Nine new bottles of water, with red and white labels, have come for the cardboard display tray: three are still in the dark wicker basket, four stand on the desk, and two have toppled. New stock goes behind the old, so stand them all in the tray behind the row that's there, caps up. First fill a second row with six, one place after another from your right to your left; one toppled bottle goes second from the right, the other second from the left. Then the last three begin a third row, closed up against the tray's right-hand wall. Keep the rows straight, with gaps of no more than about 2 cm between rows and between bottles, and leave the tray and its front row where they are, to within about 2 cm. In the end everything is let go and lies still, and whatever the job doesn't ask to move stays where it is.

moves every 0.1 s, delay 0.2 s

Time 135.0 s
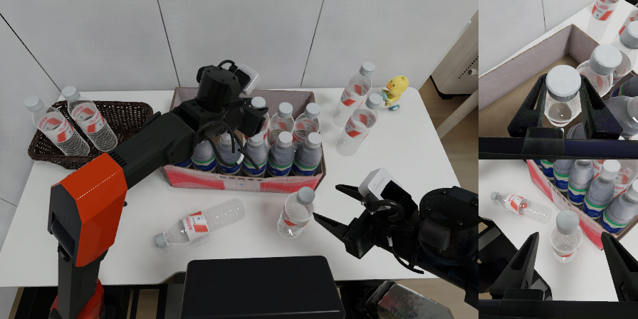C560 R539615295437550560569500572065 L514623355559547565574500433032

L501480498506500494490
L501487499505500495490
L500495498502500498490
L499501498499500501490
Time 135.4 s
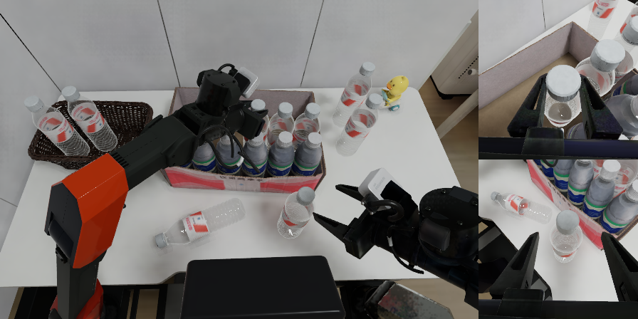C560 R539615295437550560569500572065 L514625355560547565574500433032

L499501498499500501514
L500500499499500500512
L500500499500499500510
hold
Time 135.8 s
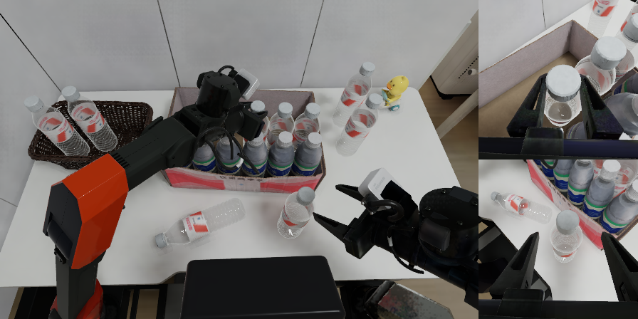C560 R539615295437550560569500572065 L514625355560547565574500433037

hold
hold
hold
hold
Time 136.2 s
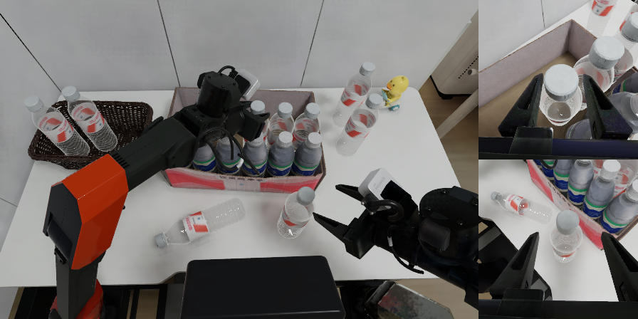C560 R539615295437550560569500572065 L514625354559547565574500433042

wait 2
L499497499
L498493498
L493484496498498498500
L489476494498496497500
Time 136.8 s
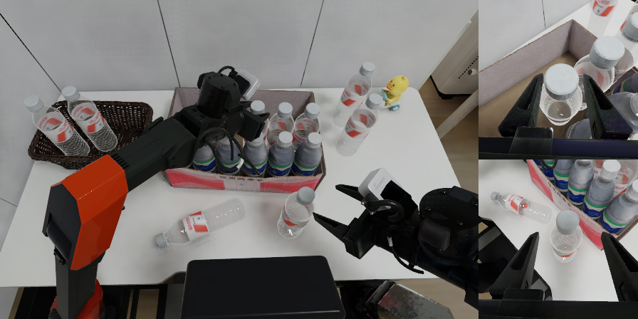C560 R539615295437550560569500572065 L514625354559547565574500433042

L475469492498492495500
L464466490496489493500
L446474495498486496500
L435483501500485499500
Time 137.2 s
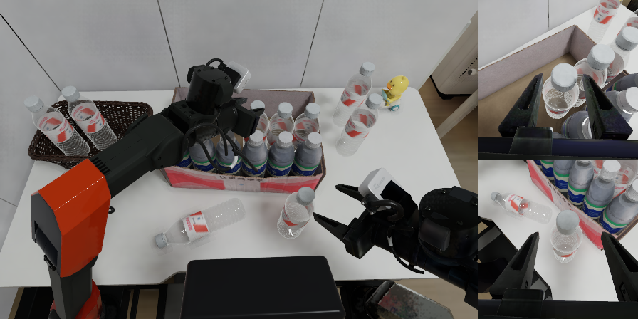C560 R539615295437550560569500572065 L508617351556547568579493439042

L426495504499484501510
L423498506500483501510
L420500507501481502512
L420501507501481502508
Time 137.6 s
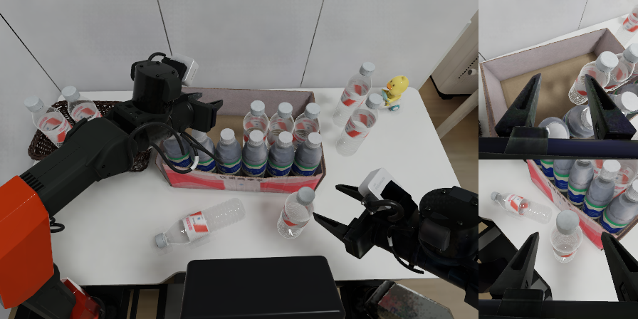C560 R539615295437550560569500572065 L484611350543547577589491456048

L421501507500481502511
L421502507500481503507
L423502506500480503505
L424502506500480503500
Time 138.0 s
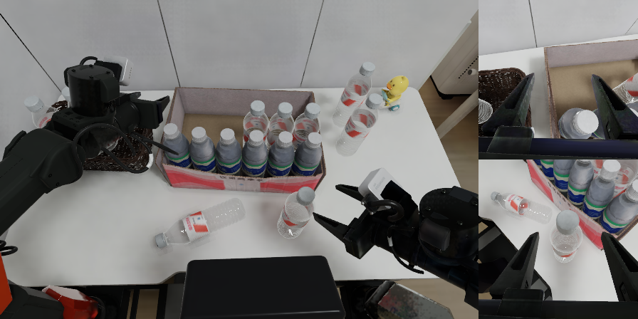C560 R539615295437550560569500572065 L450611351518547586598495483064

L432502505500482502500
L437502505500483502500
L449502504500485502500
L457501504500487502500
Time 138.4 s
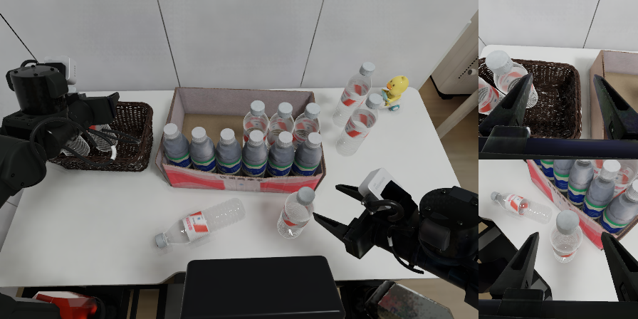C560 R539615295437550560569500572065 L426612352497547588600497505065

L469501502500491501500
L476500502500494501500
L486501502500496501500
L492501501
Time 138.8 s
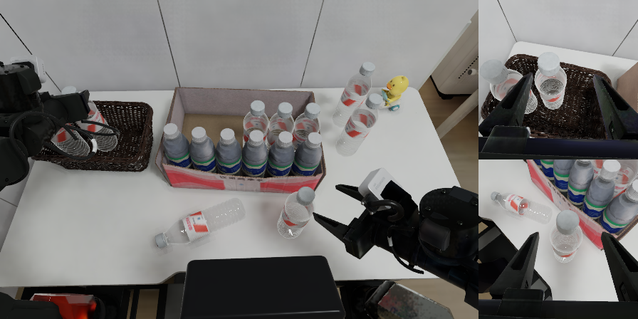C560 R539615295437550560569500572065 L412612352483547587598499520065

L496501501
L497502501
L498501501
hold
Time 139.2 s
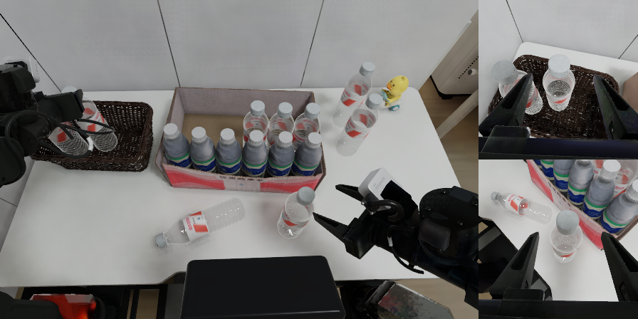C560 R539615295437550560569500572065 L409612352480546586597500523065

hold
hold
L499501501
hold
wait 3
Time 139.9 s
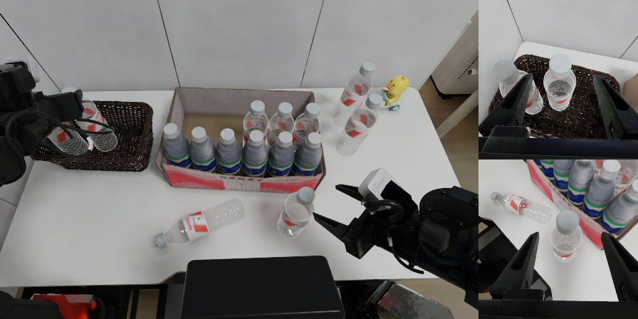C560 R539615295437550560569500572065 L409612353480547586597500523065

L499502502
L499503503
L498507508
L497512512
L495517516499499500494
L495520517499499500494
L496519516499500500492
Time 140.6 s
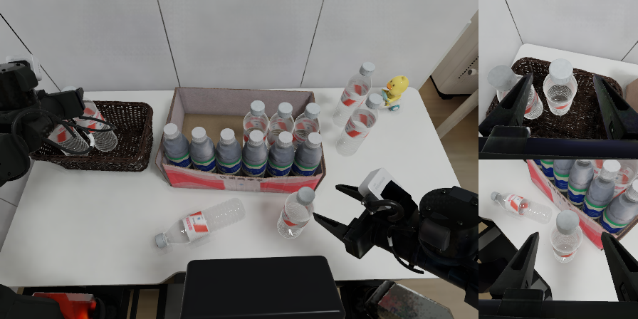C560 R539615295437550560569500572065 L407615357479546586597500524063

L496517514499500500495
L497512511499500499494
L498510508
L499505504
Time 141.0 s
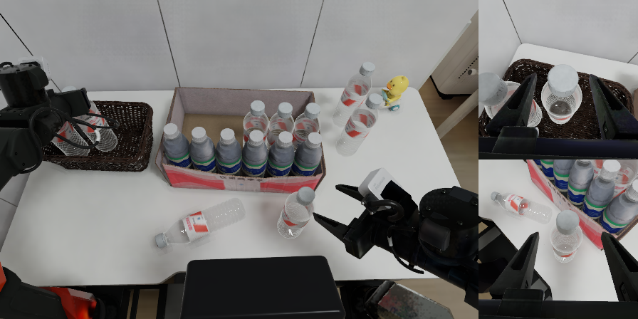C560 R539615295437550560569500572065 L406620362479547586597500524055

L500501501
L501500499501500500460
L501500499501500500460
L500501499500500500460
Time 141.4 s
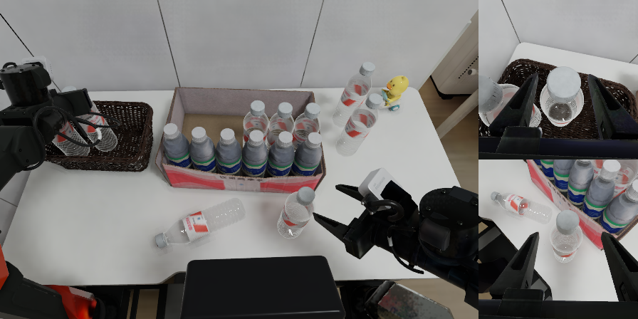C560 R539615295437550560569500572065 L405622364479547586597500524046

L500500499499500500469
L501500499500500500469
L501500500500500500469
hold
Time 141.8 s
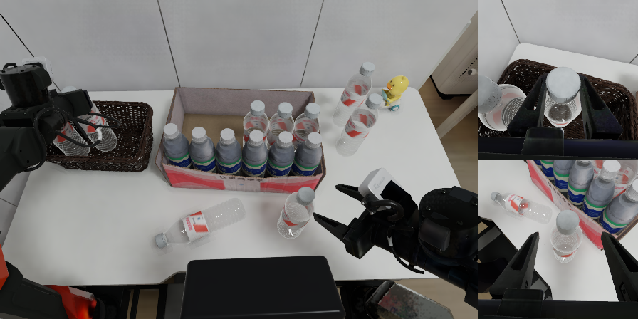C560 R539615295437550560569500572066 L405622364479547586597500524032

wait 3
L500486501504500500490
L500472502507500500490
L502462502508501500490
L505451502510502500490
L516442500511505499490
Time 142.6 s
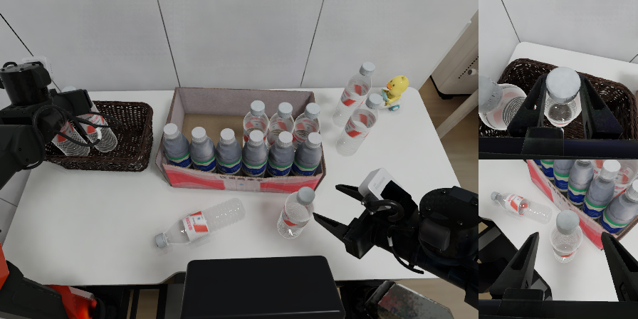C560 R539615295437550560569500572066 L405622363479548585597500524032

L526441498510509499490
L538441495509513500490
L543439494509515500490
L550439493510517499490
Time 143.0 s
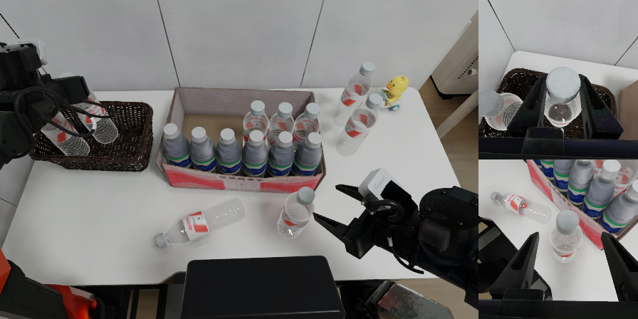C560 R539615295437550560569500572066 L413608363487546588599500514032

L553439493510517499490
L557446492511517499490
L560451491511518498490
L564460490511518496490
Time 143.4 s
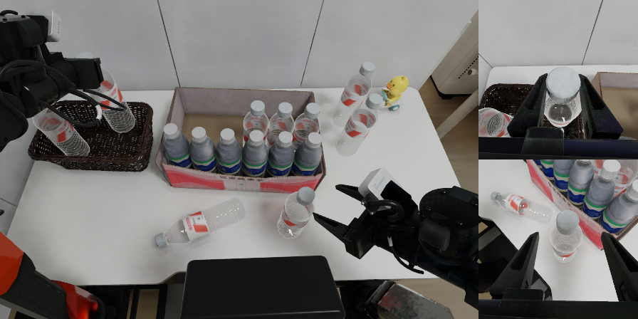C560 R539615295437550560569500572066 L430595362504544590600500495032

L564466490512517495490
L565477490510517496490
L565484491508517496490
L561495493506516497490
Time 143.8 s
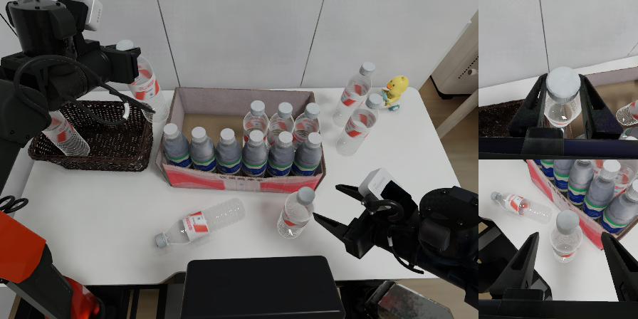C560 R539615295437550560569500572066 L454589360525539588596500473032

L557503495505515498490
L549509494503513499490
L545511495502512499490
L540509496503511499490
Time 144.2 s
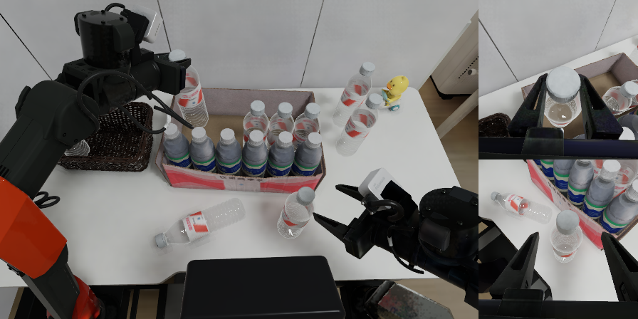C560 R539615295437550560569500572066 L477595359542540581589500454032

L538506496504510498490
L530505495505507497490
L525505495505506496490
L517503493505503496490
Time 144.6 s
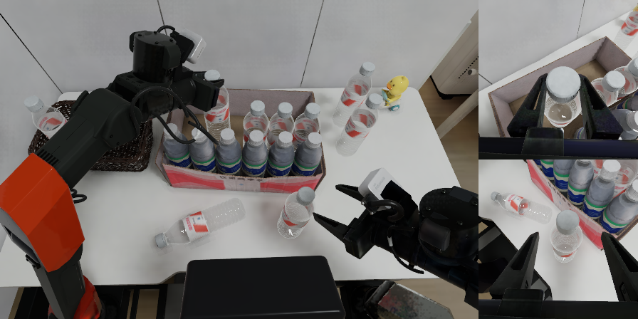C560 R539615295437550560569500572066 L491608359551545573582500443032

L513500491505502495490
L510494491506501495490
L508489492507501494490
L505483495507500494490
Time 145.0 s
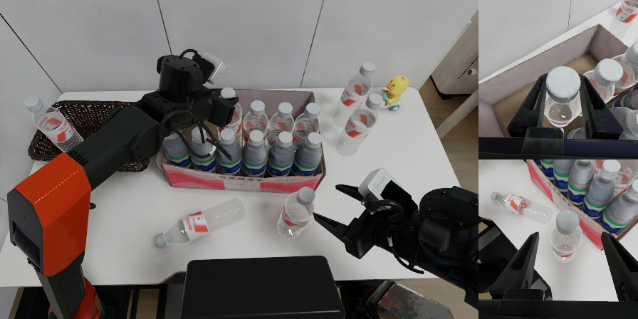C560 R539615295437550560569500572066 L498619357554547570580500439032

L504481496506501494490
L504478497506501495490
L504476497506501494490
L504482497505501495490
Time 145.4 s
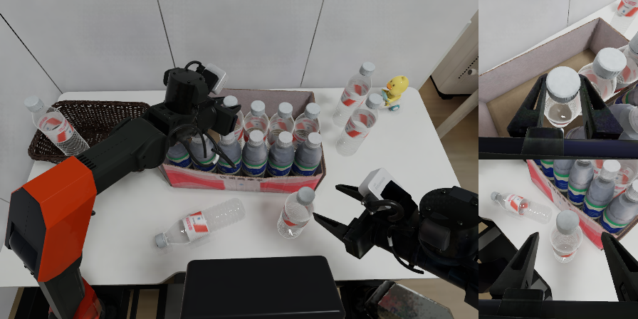C560 R539615295437550560569500572066 L499623357553546571580501440032

L503489497505501496490
L502496496502501498490
L501501496499501500490
L502501497499501500514
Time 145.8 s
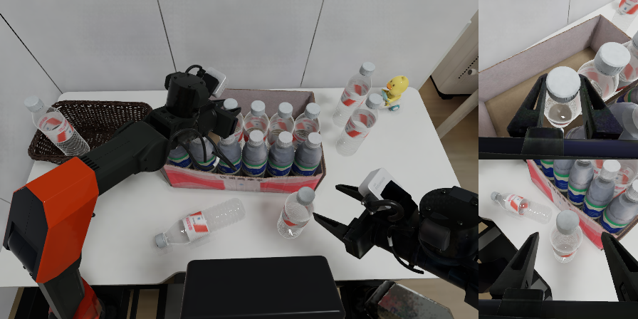C560 R539615295437550560569500572066 L499625356553546571580501440032

L502500497499501500512
L502500497499501500510
L502499498
L502499498
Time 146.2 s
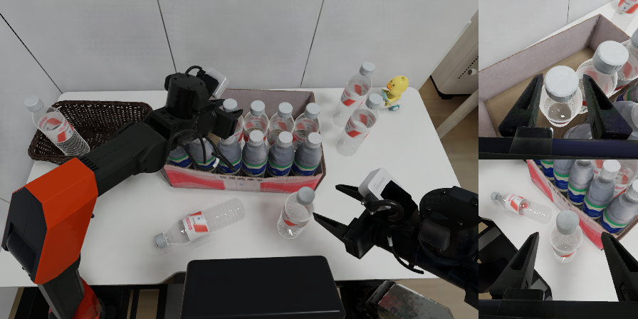C560 R539615295437550560569500572066 L499625356553547571580500440042

L502499498
L502499498
L502500498
L502500499
L502500499
L501499499
L501499498
L501499499
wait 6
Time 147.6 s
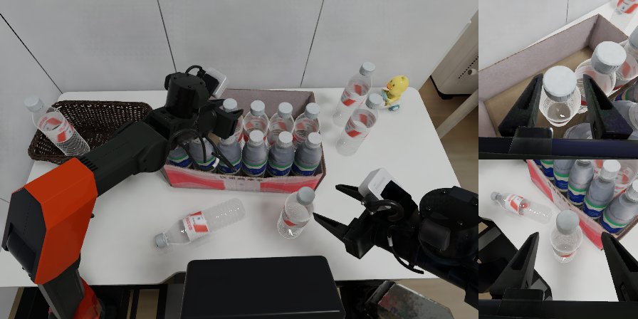C560 R539615295437550560569500572066 L499624356553547571580500440042

L500497498
L499494497
L495487492497499499500
L491481487495498497500
L483476477490495493500
